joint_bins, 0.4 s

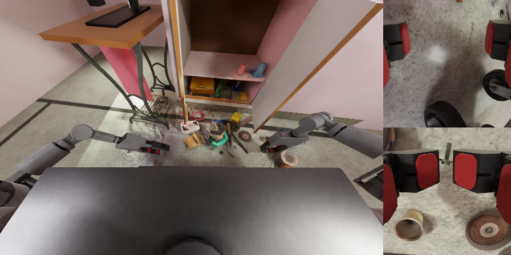R joints 140 -35 20 77 71 -71 23, 450 -611 79, 1 1 -100, 5 100 1, 3. L joints -89 -49 115 -109 -73 65 -23, 426 224 158, 6 -69 -73, -6 -73 68, 106. Torso joints 10. Base. Camera 139 1 931, 54 0 -84, 0 -100 0

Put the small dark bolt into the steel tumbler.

131 139 128 121 133 137 103 0 128 128 128 128 128 128 128 255 128 128 128 128
